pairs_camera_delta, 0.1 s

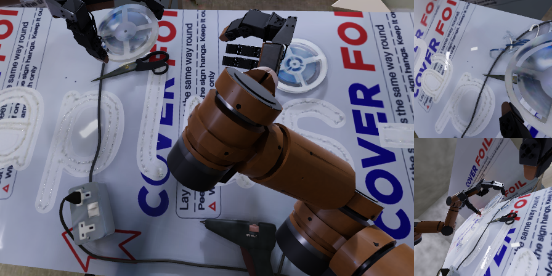R 46 -217 485, -82 -51 28, -17 -24 -95, 61, tips -95 -73 150, -111 -135 155, -87 -153 152, -37 -91 43, -19 -109 35. L -223 -256 519, -7 41 91, 33 -85 41, 121, tips -84 35 170, -164 188 126, -137 208 124, -37 91 42, -19 109 34. Camera 558, -7 -25 -97

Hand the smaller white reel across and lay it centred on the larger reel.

R: position x=-14 y=+8 z=+1 rotation rx=+0.2 ry=-2.3 rz=+2.1 grip=-1 thumb thumb_x=+0 thumb_y=+0 thumb_z=+0 index index_x=+0 index_y=+0 index_z=+0 middle middle_x=+0 middle_y=+0 middle_z=+0 ring ring_x=+0 ring_y=+0 ring_z=+0 little little_x=+0 little_y=+0 little_z=+0 | L: position x=+62 y=+5 z=-15 rotation rx=+0.1 ry=+0.2 rz=+0.2 grip=-4 thumb thumb_x=+0 thumb_y=+0 thumb_z=+0 index index_x=+0 index_y=+0 index_z=+0 middle middle_x=+0 middle_y=+0 middle_z=+0 ring ring_x=+0 ring_y=+0 ring_z=+0 little little_x=+0 little_y=+0 little_z=+0
